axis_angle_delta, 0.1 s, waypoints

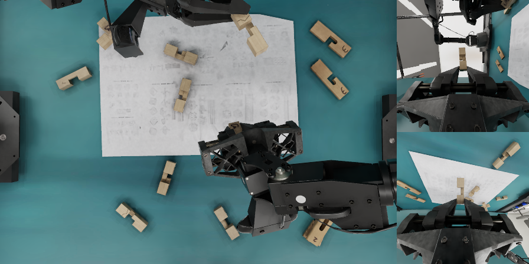R 12 -60 131, 34 15 -93, -23 97 7, 18. L 180 -48 237, -37 -93 3, 3 -4 -100, 19. Camera -4 6 698, 2 0 -100, 1 -100 0

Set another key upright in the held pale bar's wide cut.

right position: 2.0 3.0 9.0; rotation: 0.40 -0.85 0.34 27.0; gripper: 0.0
left position: 0.0 0.0 -0.1; rotation: 0.31 -0.21 0.93 0.5; gripper: 0.0
